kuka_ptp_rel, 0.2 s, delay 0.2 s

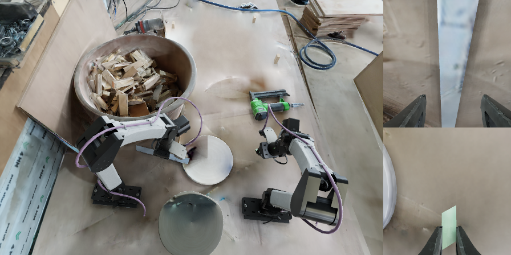R joints -8 74 40 -46 -20 -22, 229 -287 71, 21 31 -93, 29 -93 -25, 12. L joints -45 97 58 -57 -6 54, 194 143 52, 1 15 -99, -99 16 2, 49. Camera -159 4 937, 49 2 -87, 9 -100 2

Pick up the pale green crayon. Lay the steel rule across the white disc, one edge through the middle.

R: GRIP(0.0)
L: PTP_REL {A1 0.64, A2 0.33, A3 -1.10, A4 1.30, A5 -0.14, A6 1.06}
L: GRIP(49.6)
